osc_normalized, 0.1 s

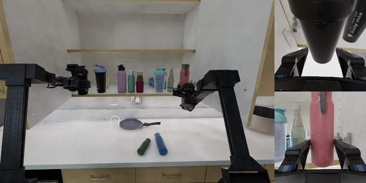R 650 -369 421, 88 -24 41, -26 -97 0, 56. L 662 310 407, 94 3 -34, 3 -100 1, 68. Camera -286 13 627, 96 -7 -25, -7 -100 0

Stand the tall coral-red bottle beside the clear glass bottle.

[0.045, -0.014, 0.002, 0.004, -0.001, 0.004, -0.17, 0.054, -0.001, 0.002, 0.000, 0.000, 0.000, -0.38]
